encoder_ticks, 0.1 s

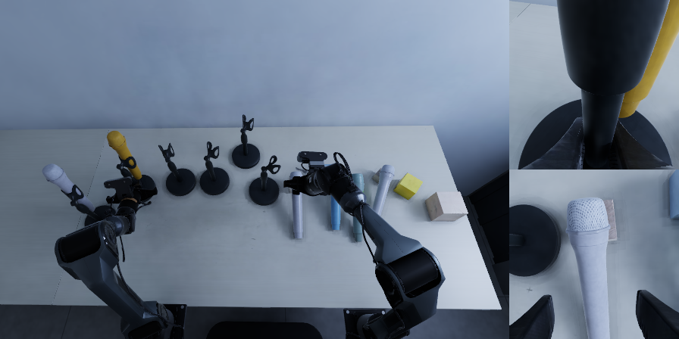R joints 26 104 -80 2 51 23, 387 -125 156, 31 15 -94, 2 -99 -15, 61. L joints 25 117 -44 18 -38 -8, 436 464 74, 85 20 -49, 23 -97 -1, 16. Camera 4 1 967, 48 4 -87, 2 -100 -3
2346,3235,1139,2066,2630,2309,61,2333,3375,1544,2252,1619,1958,16

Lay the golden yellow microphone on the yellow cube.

2367,3206,1195,2067,2550,2301,62,2289,3292,1614,2233,1587,1968,0
